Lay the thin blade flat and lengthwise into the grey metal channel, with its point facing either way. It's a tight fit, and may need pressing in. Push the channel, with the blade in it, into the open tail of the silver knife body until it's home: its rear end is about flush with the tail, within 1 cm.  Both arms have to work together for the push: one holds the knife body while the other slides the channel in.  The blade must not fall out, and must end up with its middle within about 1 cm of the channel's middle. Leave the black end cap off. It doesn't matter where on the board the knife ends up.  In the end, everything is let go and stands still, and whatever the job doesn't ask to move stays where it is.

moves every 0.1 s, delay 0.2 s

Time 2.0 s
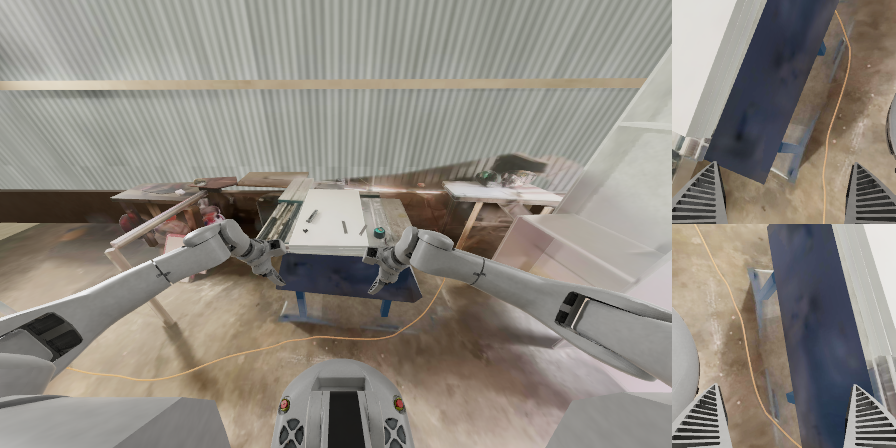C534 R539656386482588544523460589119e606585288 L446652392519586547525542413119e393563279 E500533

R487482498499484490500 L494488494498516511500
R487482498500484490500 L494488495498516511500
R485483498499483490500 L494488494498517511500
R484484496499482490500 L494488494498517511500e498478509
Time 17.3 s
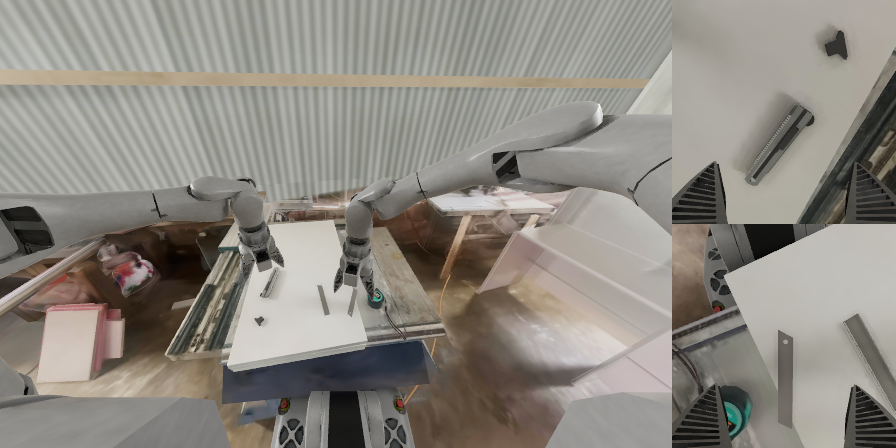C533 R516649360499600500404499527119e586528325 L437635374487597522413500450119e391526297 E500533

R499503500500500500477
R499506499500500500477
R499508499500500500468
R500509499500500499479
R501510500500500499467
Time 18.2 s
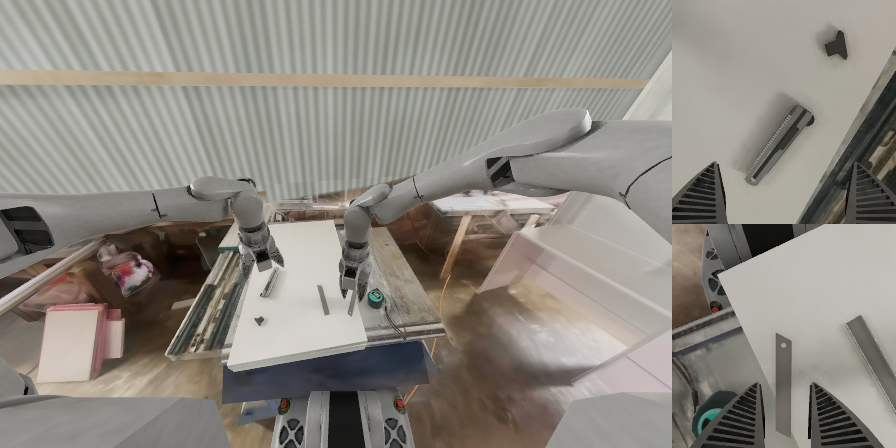C533 R516652360499600500404499527045e584530325 L437635374487597522413500450119e391526297 E500533

R501509500
R501509501
R501506502
R501505502
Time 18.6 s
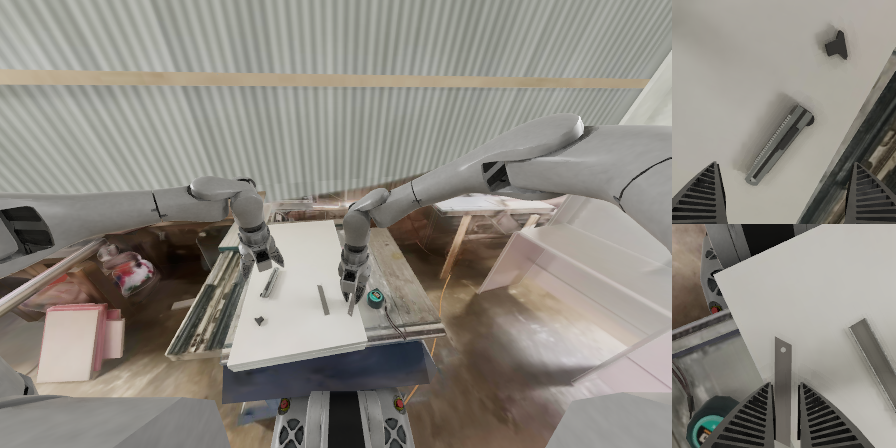C533 R515655359500600500404500526023e584531325 L437635374487597522413500450119e391526297 E500533

R502504502
R502505502
R502505502
R502504502500500500493
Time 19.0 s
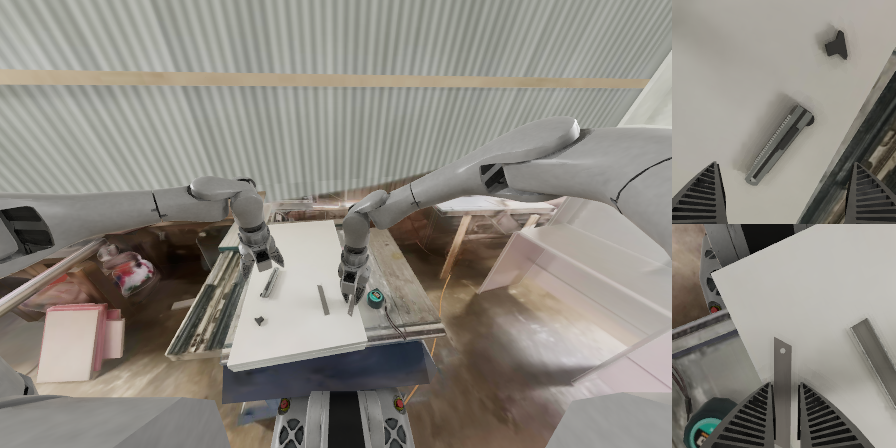C533 R515657359500600500404500526023e583532325 L437635374487597522413500450119e391526297 E500533

R501503501500500500493
R501502500
R501502500
R501502500
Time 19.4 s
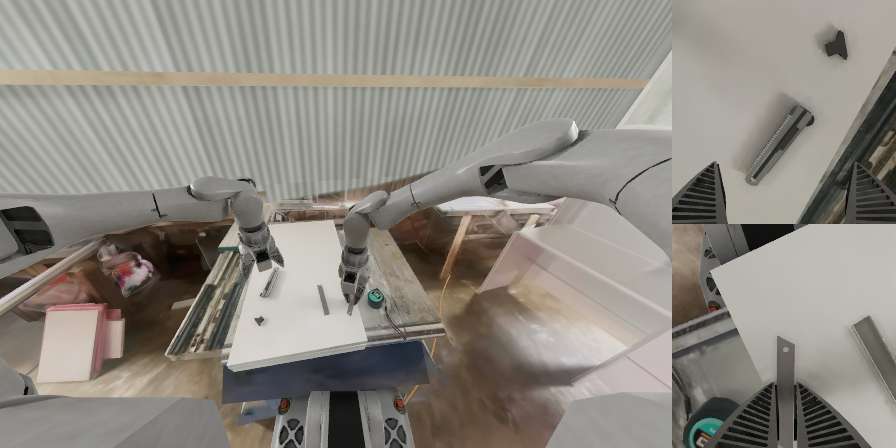C533 R515657359500600500404500527016e583533325 L437635374487597522413500450119e391526297 E500533

hold
R500503500
R500504500
R501504500501499500494
R501504500501499500494
R500504500
R500503501
R501503501
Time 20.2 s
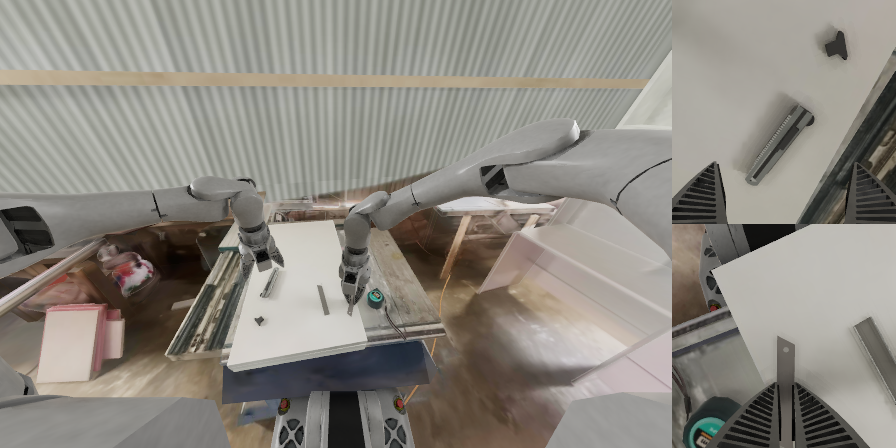C533 R515657359499600500403499526011e584533325 L437635374487597522413500450119e391526297 E500533

R501503500
R501503500
R501503501
R501502500
R501502500
R501503500
R501503500
R501502500
R501502500
R501503500
R501503500
R501502500
R501502500
R501503500
R501503500
R501499500
R501496500
R493493501500498500500
R485490504500496500500
R474492505500490500500
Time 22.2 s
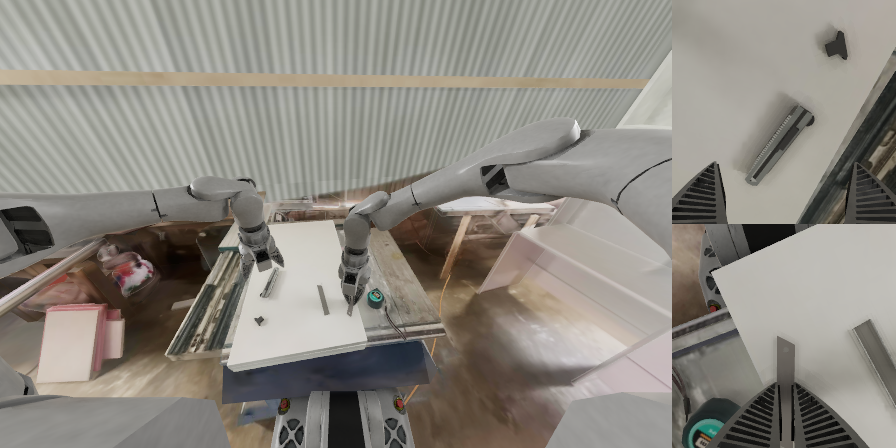C533 R515657359499600500403499525011e583533325 L437635374487597522413500450119e391526297 E500533

R470496504500485500500
R469500503500482500500
R469500503500481500500
R480500501500489500500
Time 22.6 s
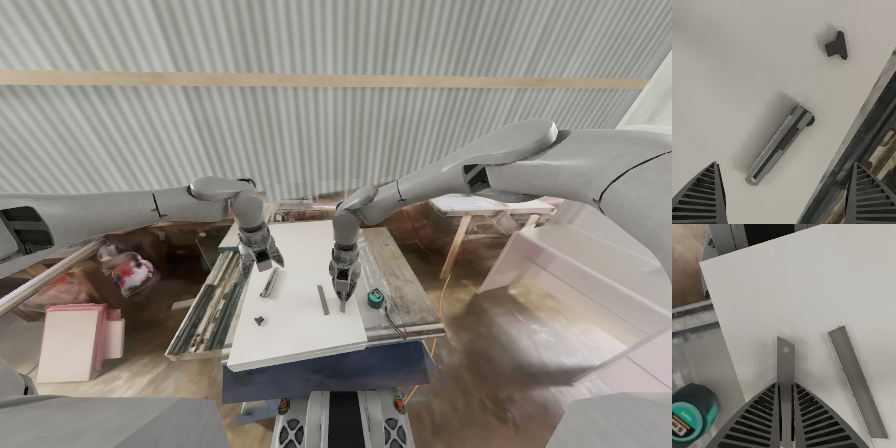C533 R507655361500600501401500510011e576533327 L437635374487597522413500450119e391526297 E500533

R481500500499491500500
R480500502500489500500
R479500501500488500500
R486500500500493501500
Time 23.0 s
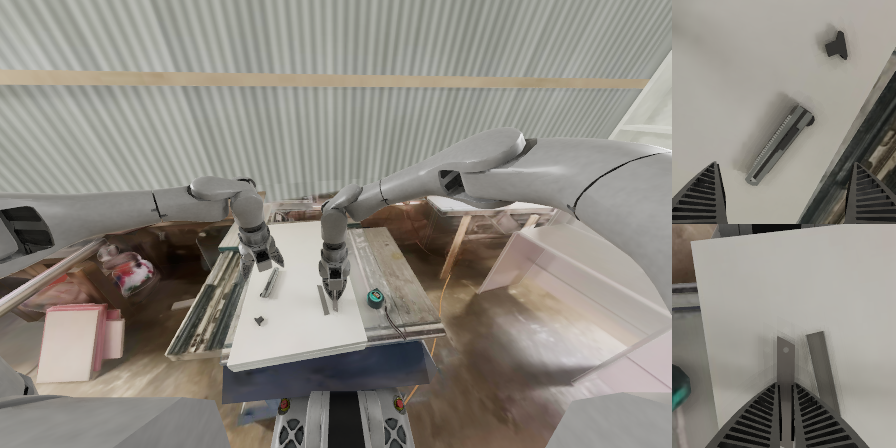C533 R499655362500600500400500493011e567536327 L437635374487597522413500450119e391526297 E500533

R488500500500495501500
R489499501500494500500
R488499501500494500500
R489499500500495501500
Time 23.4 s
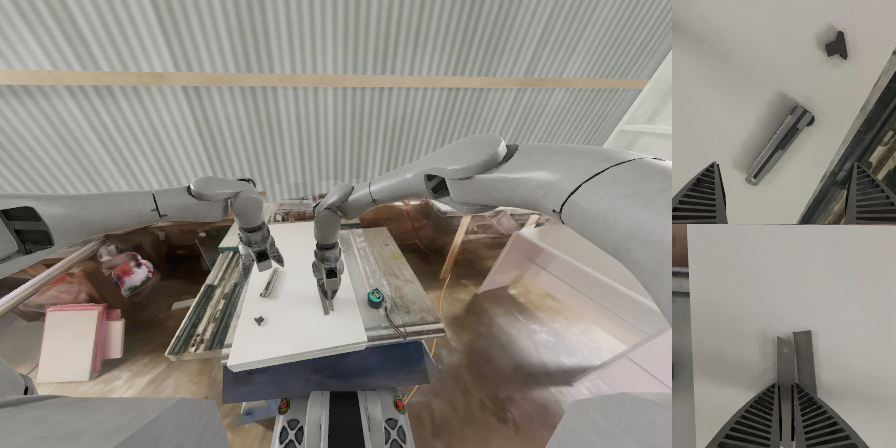C533 R494655363500600501402500483011e561538327 L437635374487597522413500450119e391526297 E500533

R490500500500496501500
R491499500500496500500
R491499500500496500500
R491499500499496501500
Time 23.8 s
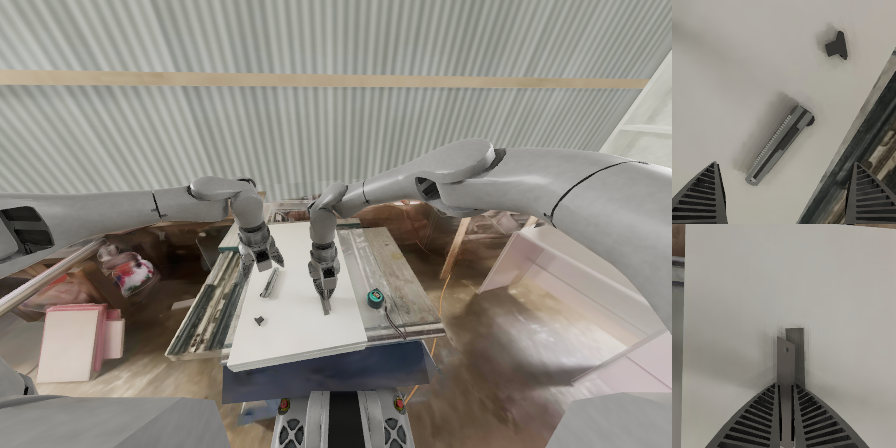C533 R491655363500600501403500476011e557539326 L437635374487597522413500450119e391526297 E500533

R493500500499497501500
R495500500
R496499500
R497499500
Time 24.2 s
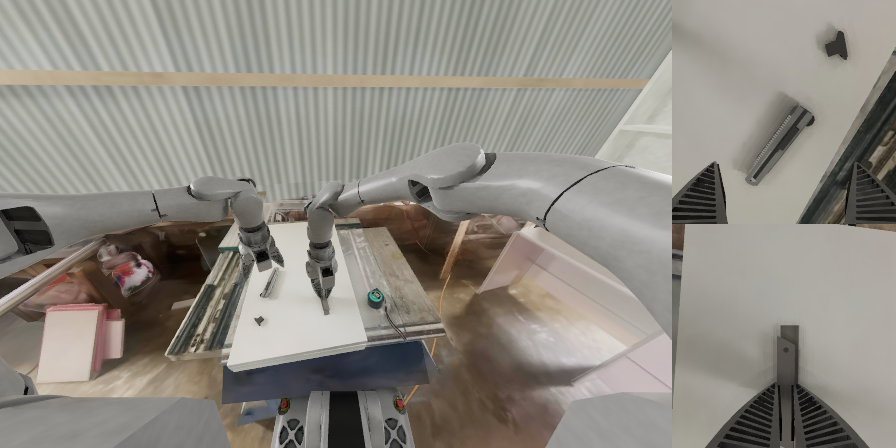C533 R490655363500600500404500472011e554541326 L437635374487597522413500450119e391526297 E500533

R497499500
R497499500
hold
hold
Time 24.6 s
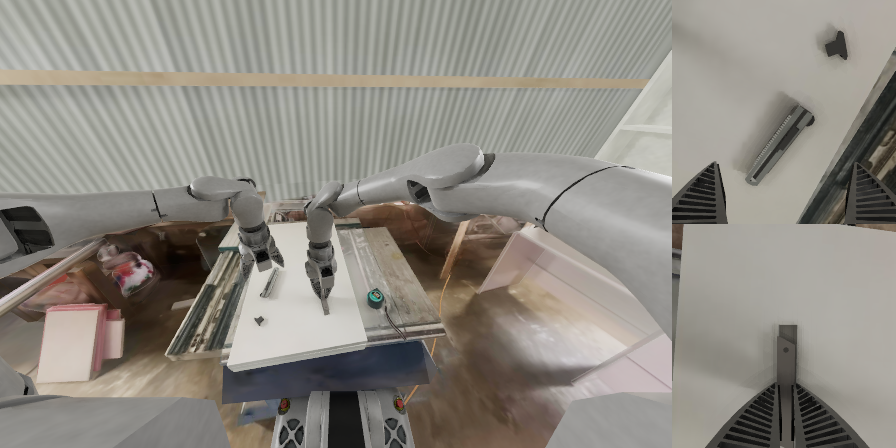C533 R489655363500600500404500472011e554541326 L437635374487597522413500450119e391526297 E500533

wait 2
R500502500
R500503500
R500503500500500500526
R500502500500500500526
R500501500500500500514
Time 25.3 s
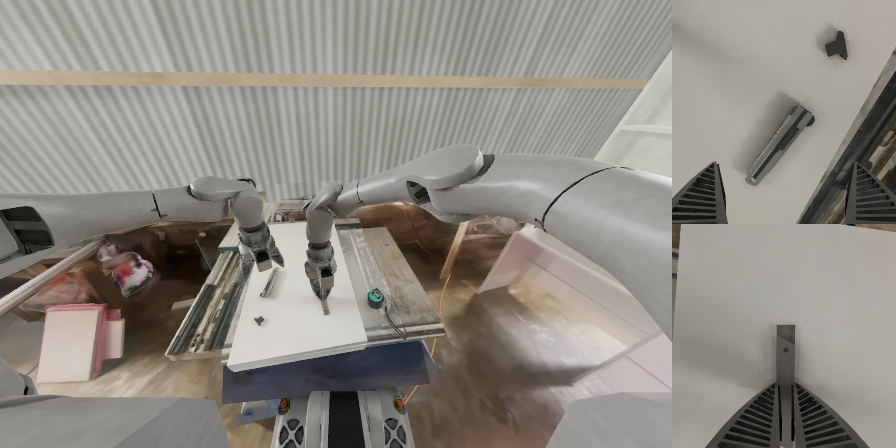C533 R489656363499600500404499472016e554541326 L437635374487597522413500450119e391526297 E500533

hold
hold
hold
hold
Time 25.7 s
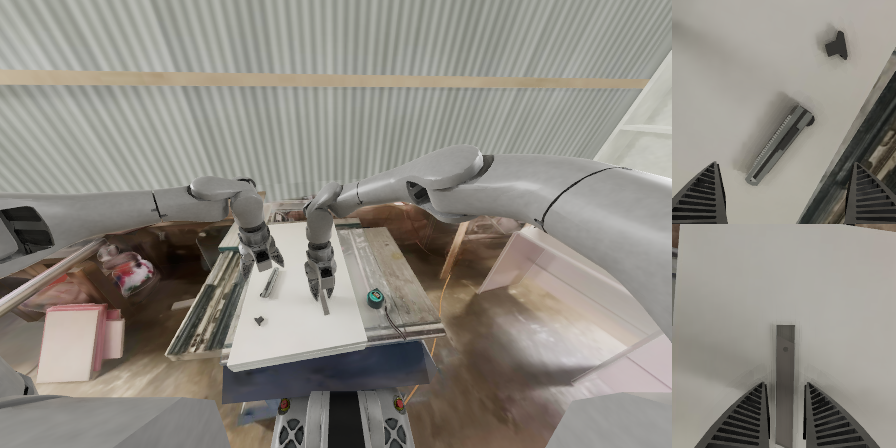C533 R489656363499600500404499472035e554541326 L437635374487597522413500450119e391526297 E500533

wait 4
R502501494
R504501489
R505500492
R506499495
R505499495
R505500496
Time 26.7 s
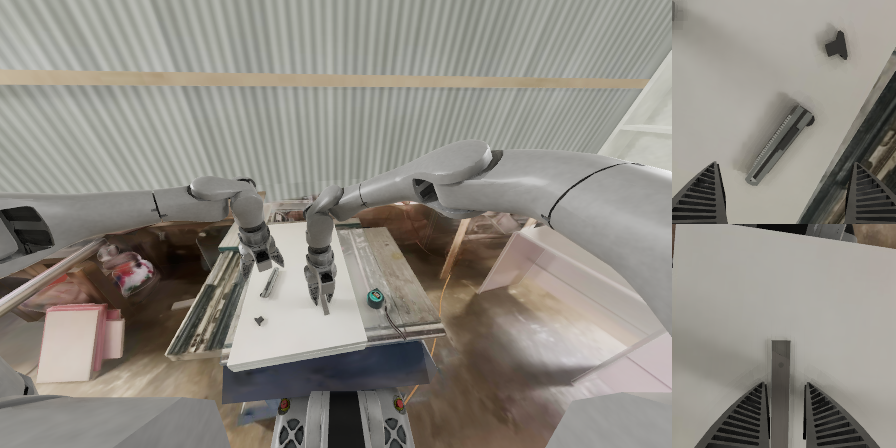C533 R489656359499600500404499471035e557540326 L437635374487597522413500450119e391526297 E500533

R505500496
R505500496
R504499498
R503501500
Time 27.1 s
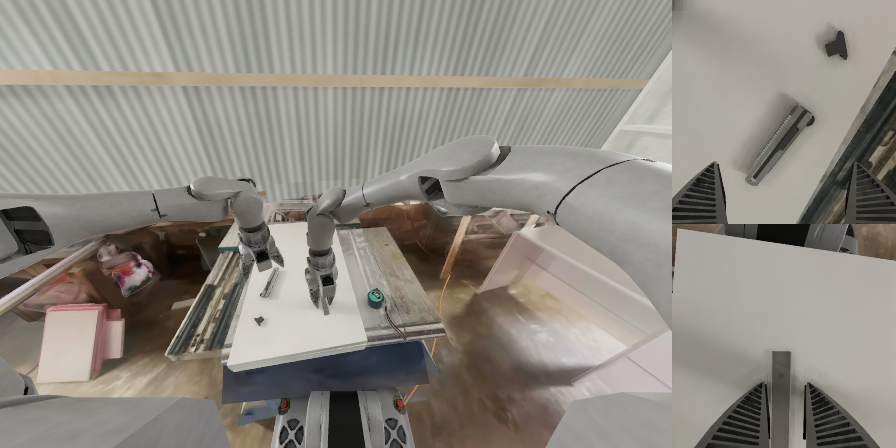C533 R490656356499600500404499471035e559538327 L437635374487597522413500450119e391526297 E500533

R503504501
R503504501500501499495
R502503501500501499495
R502501501500500500490
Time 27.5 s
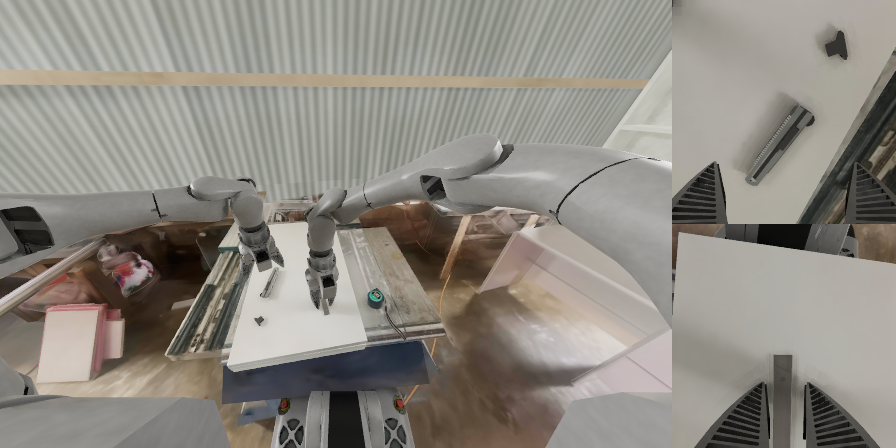C533 R490657356499600500404499471034e560538327 L437635374487597522413500450119e391526297 E500533

R502501500500500500490
R502501500500500500490
R502501501500500499490
R502501501500500499491
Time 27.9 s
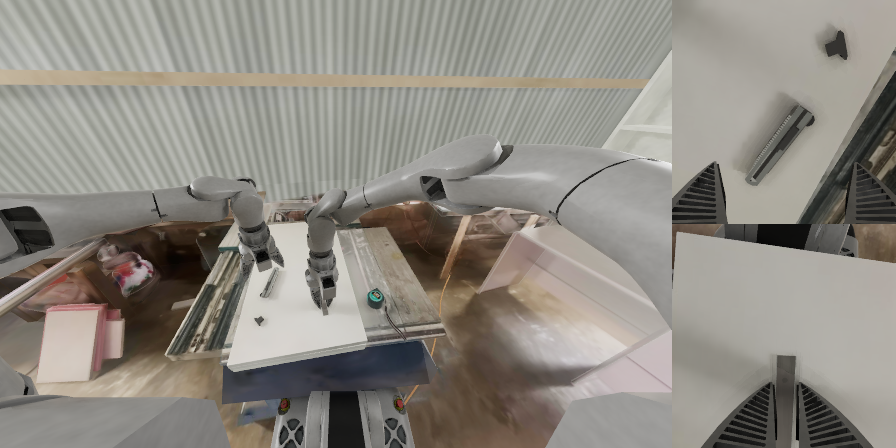C533 R490657356499600500404499472020e560538327 L437635374487597522413500450119e391526297 E500533

R501501500500500500492
R501501499500500500495
R501500499500500500495
R501500500500500500505
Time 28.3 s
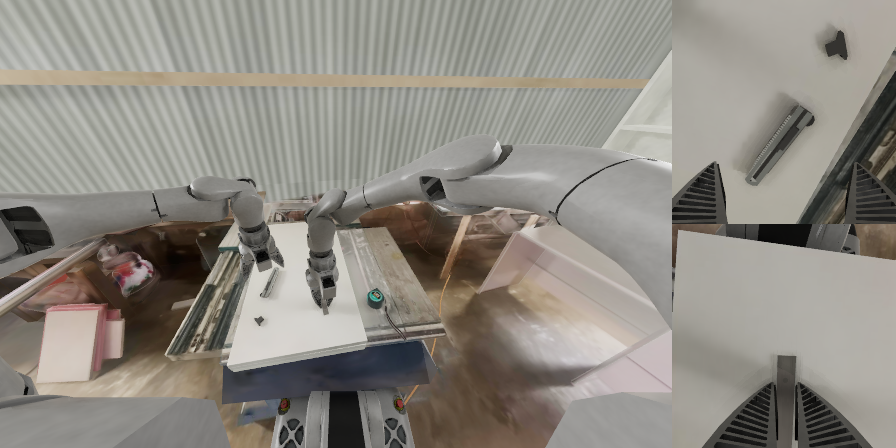C533 R490657356499600501404500472018e560538327 L437635374487597522413500450119e391526297 E500533

hold
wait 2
R498495493500499500500 L500506505497507499500
R495489486500498500500 L501511510494513499500
R492491475500494500500 L502512512493516498500
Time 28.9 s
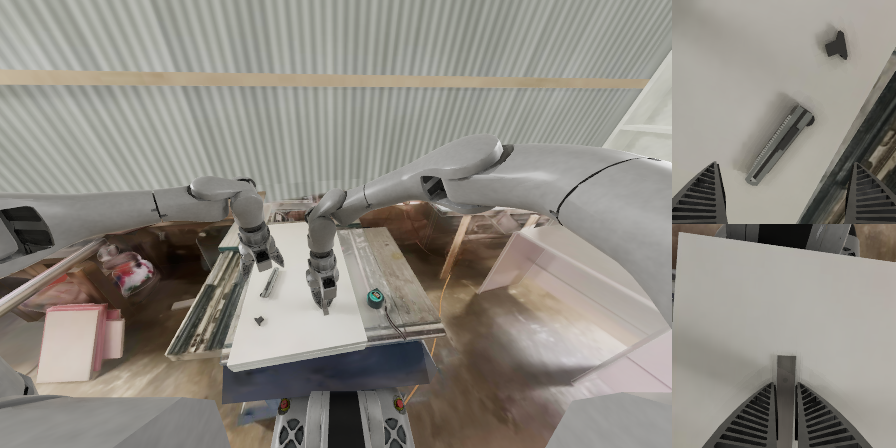C533 R491657355499600501404500471018e560537327 L436636374488597522413500452119e392525298 E500533

R488495468500491501500 L504512513493516498500e518491522
R489497478500493501500 L503508508496510499500e515488517
R488497478500493501500 L504501514497510498495
R487497473500492501500 L504504514495512498495
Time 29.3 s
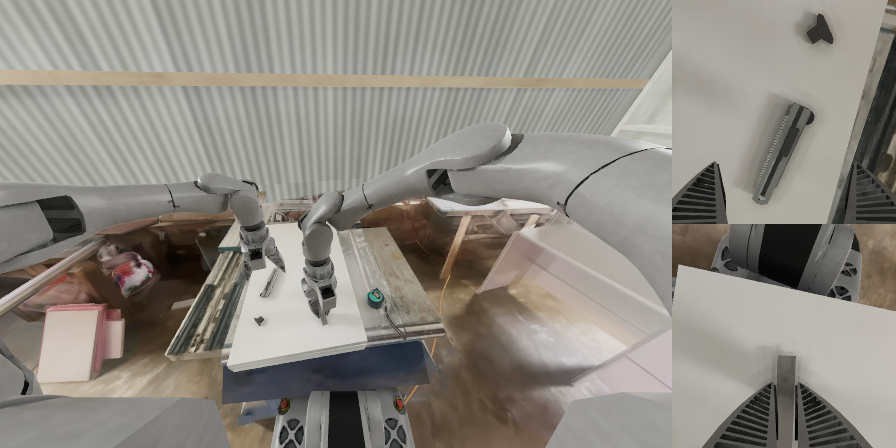C533 R489655345500600500407500464018e561534327 L436642377493599514405497470119e397525304 E500533

R488497476500493501500 L501506508496510499495
R489497481501494501500 L502506507497509499495
R489497482501494501500 L501507506496509499500e520496516
R490497483500494501500e497504500 L501507505496508500500e521497516
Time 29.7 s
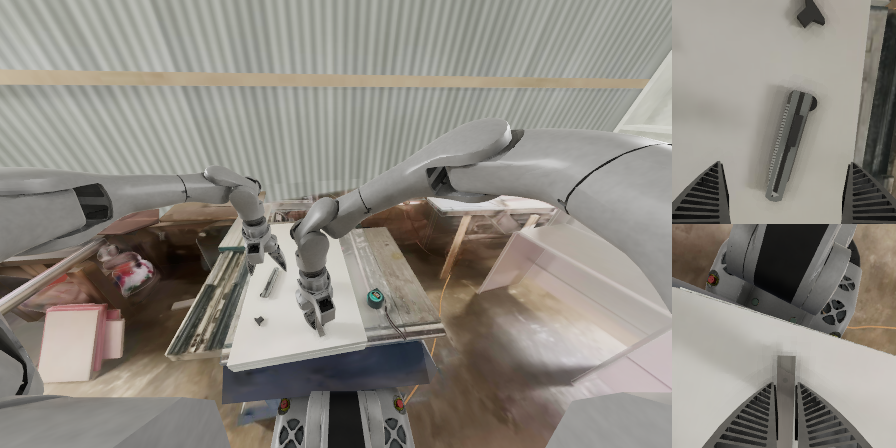C533 R487655337500600500410500456018e560533327 L437643381497599511402498482112e403523310 E500533

R491497487500495501500e497504500 L502501508498506500500
R494499486499497500500 L503502506498505499500
R495499491 L502502503499503499500
R495499495 L502504502498504500500
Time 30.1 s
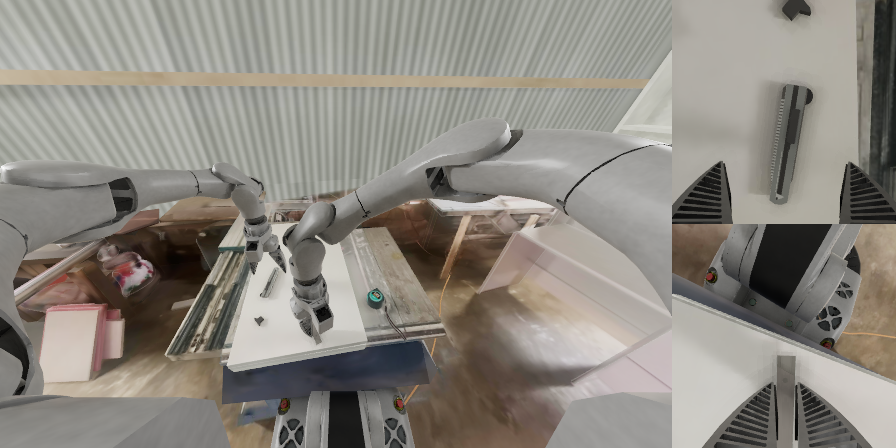C533 R484655331500600501414500449018e559533327 L437645384498600506400499493108e411522316 E500533

R495499496 L502505503498505500500
R495499496 L503505504498506499500
R495499496 L502505503498505499500
R496499497 L502505502497505499500
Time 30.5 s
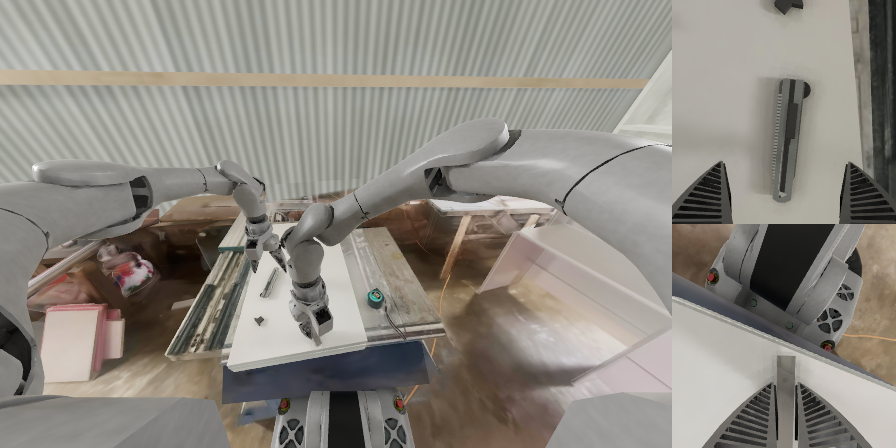C533 R484655330500600501414501448018e558533327 L437646385499600504400499499108e416523319 E500533

R497499498 L503505502497505499500e526498512
R498499498 L503504501498504499500e523496510
L503498505
L502497503
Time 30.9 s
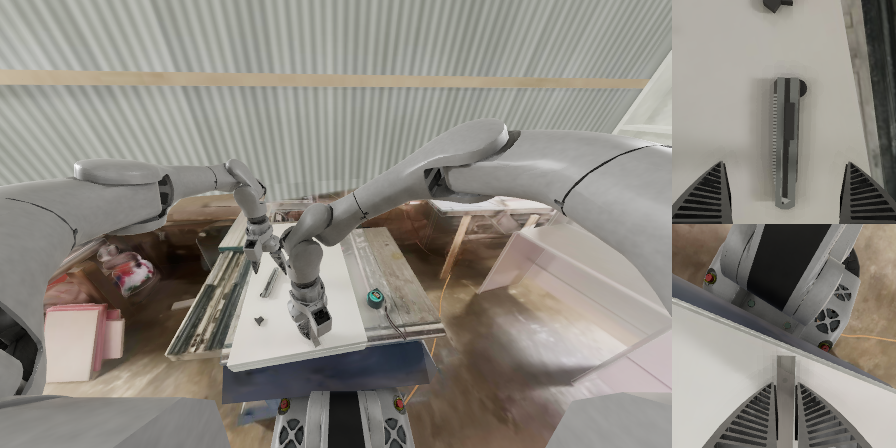C533 R483654329500600501414500448018e558533327 L437649386500600500400500506108e423524322 E500533

hold
hold
hold
hold
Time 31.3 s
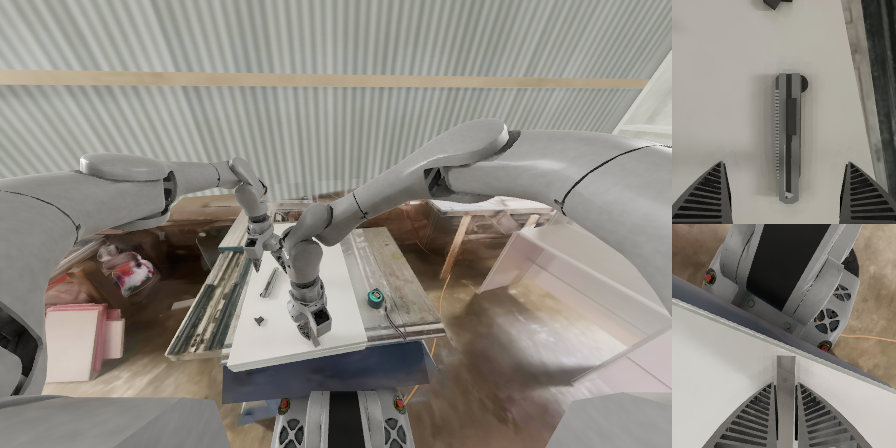C533 R483654329500600501414500448018e558533327 L438648386501600501400501507108e425523323 E500533

L500506501500500500495
L500511502500500500495
L500510501499500500490
L502509500499500500490e511501504
L502509499499500500490
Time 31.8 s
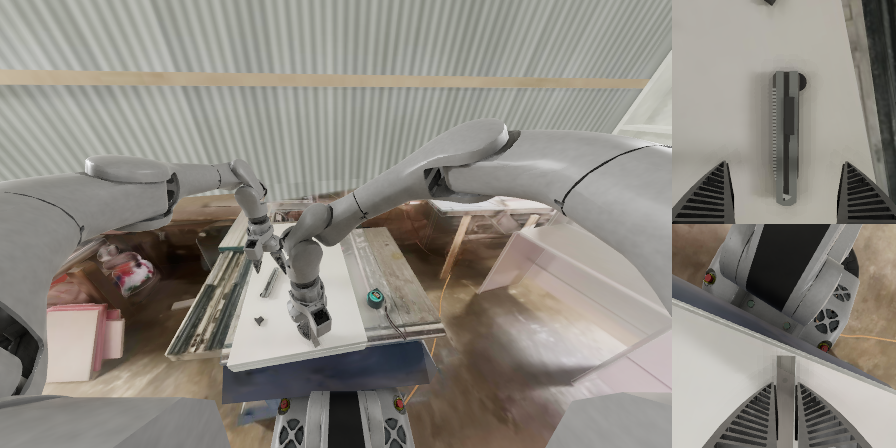C533 R483654329500600501414500448018e558533327 L437650387501600501400501507101e426523323 E500533

L504505503501500500490
L501505502501500500490
L500505500500500500490
L500506500500500500490e509499503
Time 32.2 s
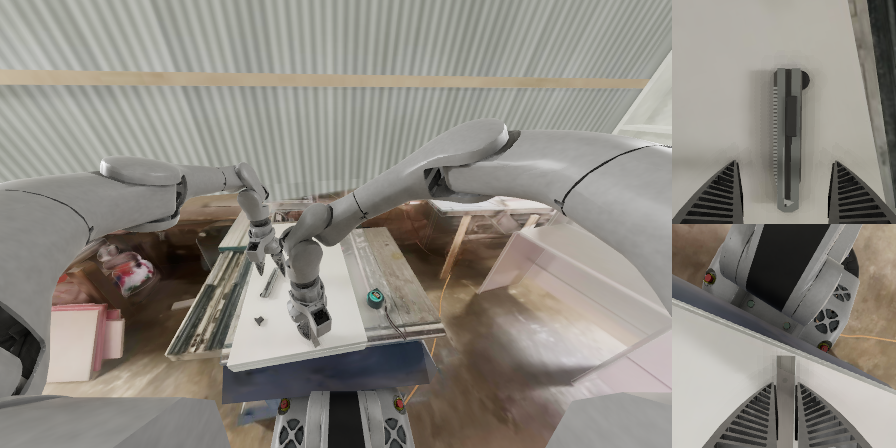C533 R483654329500600501414500448018e558533327 L438653387500600500400500507083e429524324 E500533

L500507500500500500490e510499503
L505501506501500499490
L504501503500500499490
L501501500500500500490
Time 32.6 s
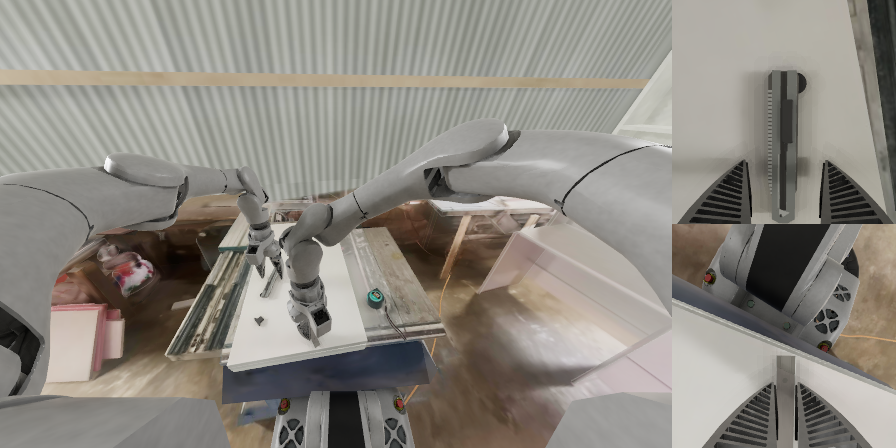C533 R483654329500600501414500448018e558533327 L437655387500600500400500507066e431524325 E500533

L500502498499501500490
L500502499500500500490
L500502498500500500490
L501501499500500500490
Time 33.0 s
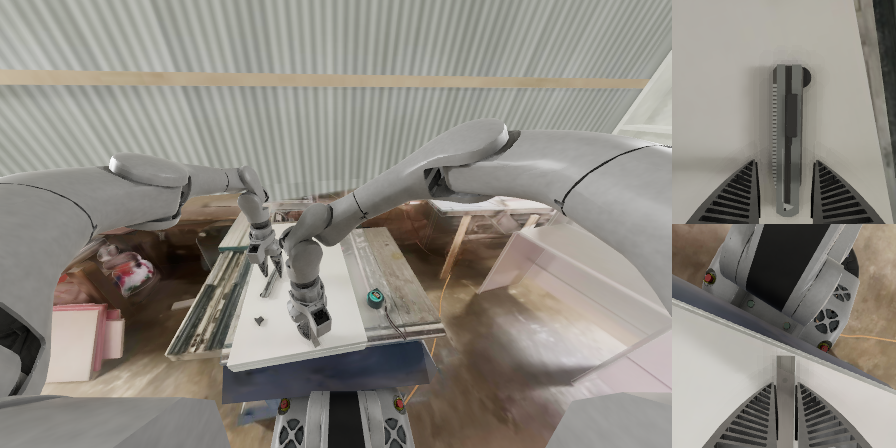C533 R483654329500600501414500448018e558533327 L437655387500600500400500507049e432524325 E500533

L500500501500500500490
L501500501500500500490
L501500500500500500490
L500500500500500500490
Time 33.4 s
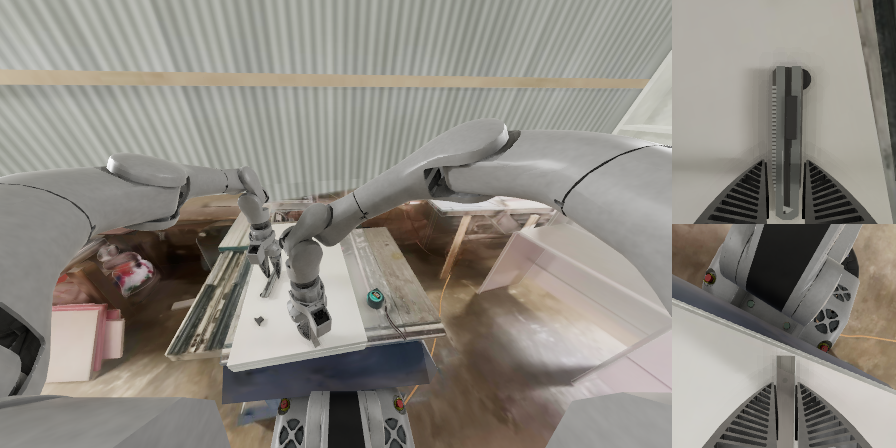C533 R483654329500600501414500448018e558533327 L437655387500600501400500506032e431524325 E500533

L501500500500500500490
L501500501500500500490
L501500501500500500495
L500500501500500500495
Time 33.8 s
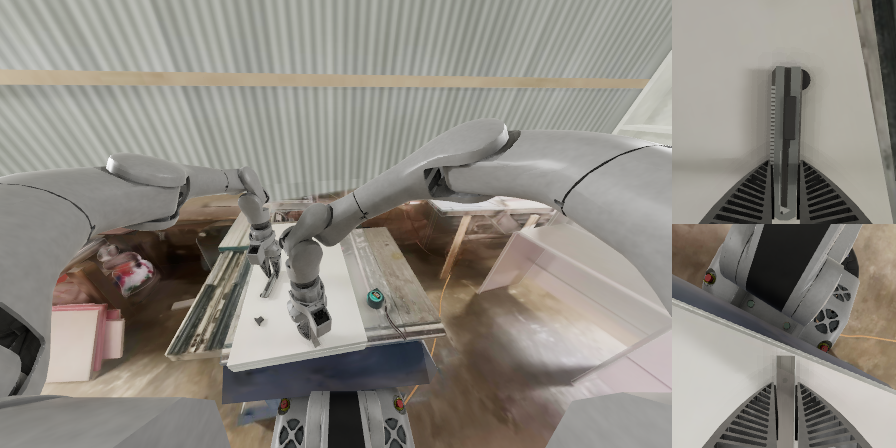C533 R483654329500600501414500448018e558533327 L437655387500600500400500507023e431524325 E500533

L500500500500500500495
L500501500500500500505
hold
hold
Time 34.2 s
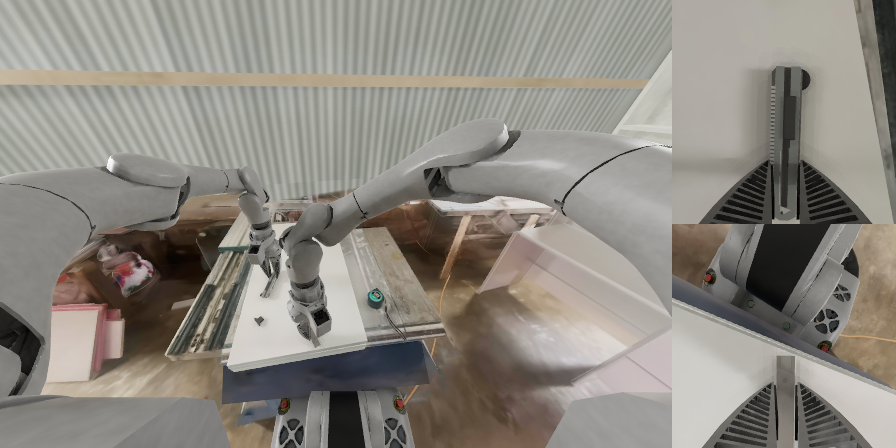C533 R483654329500600501414500448018e558533327 L438655387500600500400500507023e431524325 E500533

hold
L505497497500498500500
L509494494500495500500
L513495492500488500500
L514498490500483500500
L512500488500481501500
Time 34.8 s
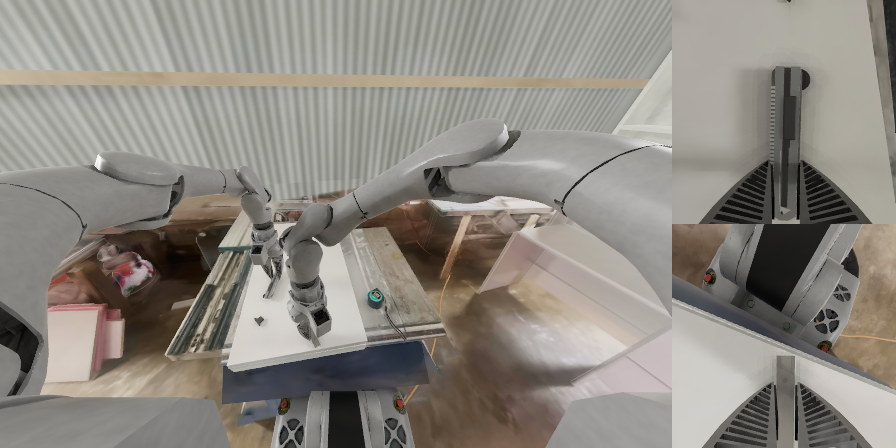C533 R483654329500600501414500448018e558533327 L441654385501600500400501501023e428523324 E500533

L513500488500480501500
L514500489500480500500
L513501490500482500500
L507501493500488501500
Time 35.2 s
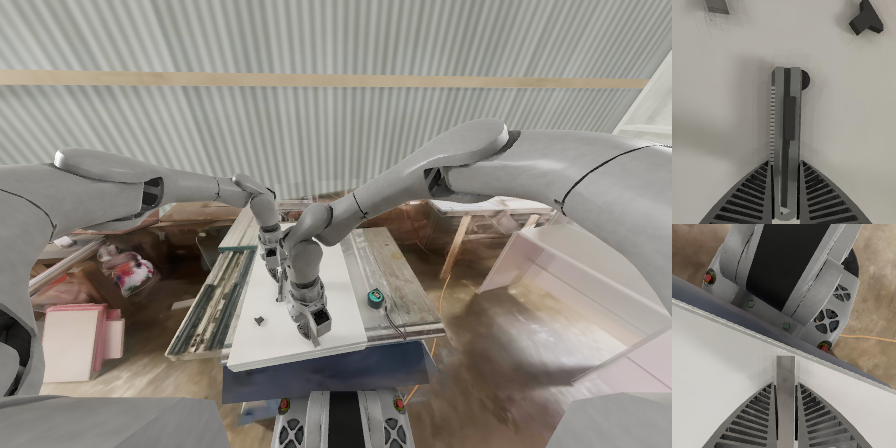C533 R483654329500600501414500448018e558533327 L448654380501600500404501474023e420521321 E500533

L506500493500490501500
L507500493500490500500
L506501493500491500500
L504501495499492500500e501494501
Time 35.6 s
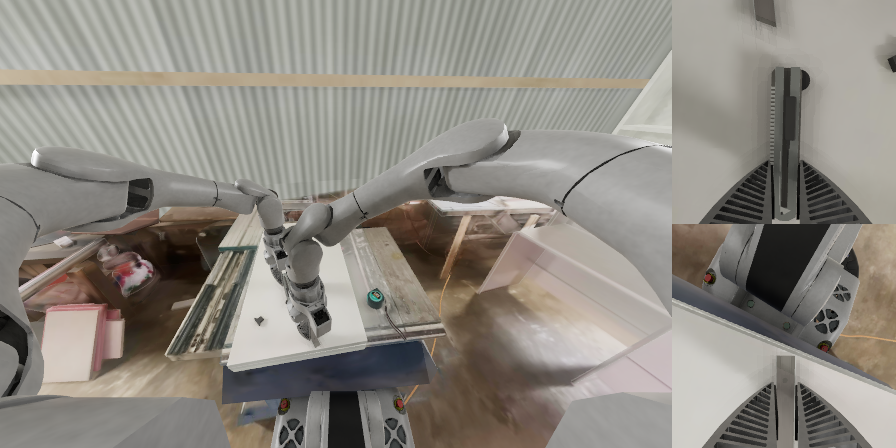C533 R483654329500600501414500448018e558533327 L453654378501600501410501456023e417520319 E500533

L503500496499495500500e504493502
L504499501
L505502500
L504504498
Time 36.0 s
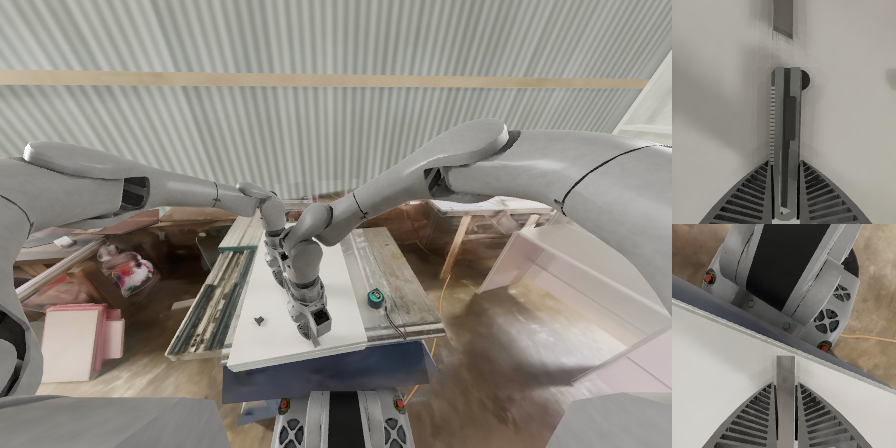C533 R483654329500600501414500448018e558533327 L454654376500600500415500448023e416519319 E500533

L503505497
L503506496
L502505496
L501503497
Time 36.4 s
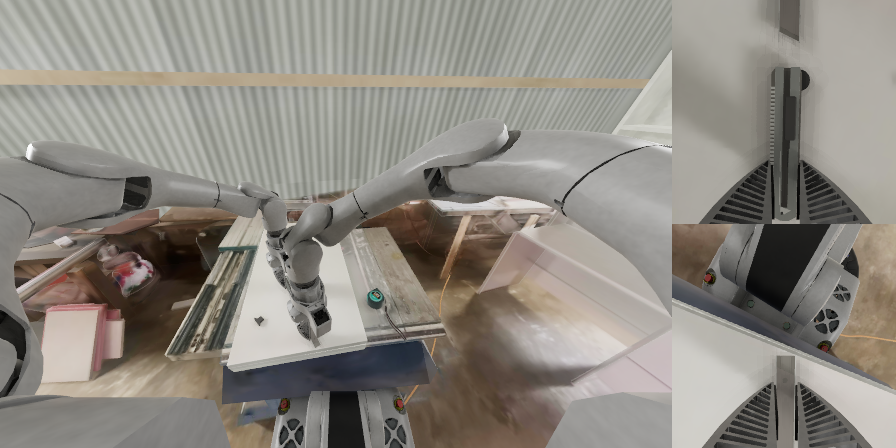C533 R483654329500600501414500448018e558533327 L455655376501600500415501448023e417519319 E500533

L500502499e504496502
L500502499e504497502
hold
hold
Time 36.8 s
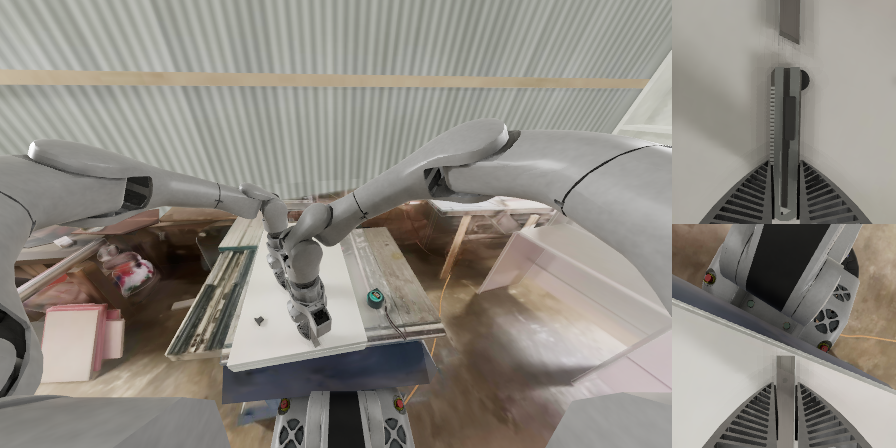C533 R483654329500600501414500448018e558533327 L456655375501600500415501448023e417519319 E500533

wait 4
R499501503
R499501505500499500500
R499501505
R498501505
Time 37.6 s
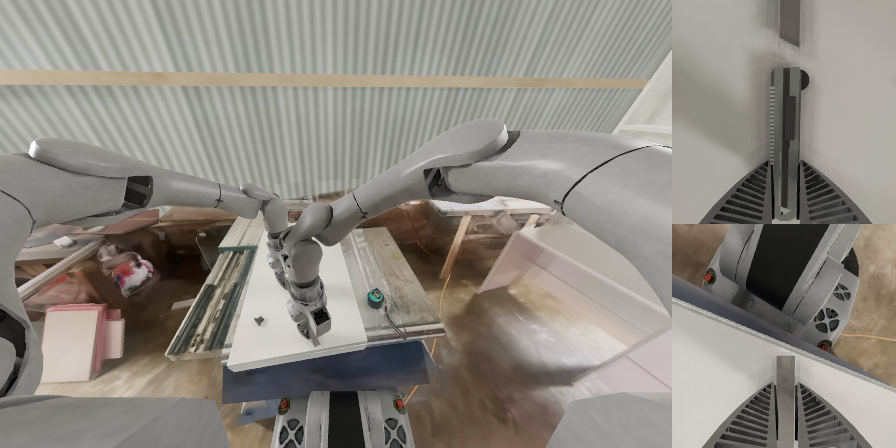C533 R483654329500600501414500449018e558533327 L456655375501600500415501448023e418519319 E500533

R498501506
R498501506
R498500504
R499500503
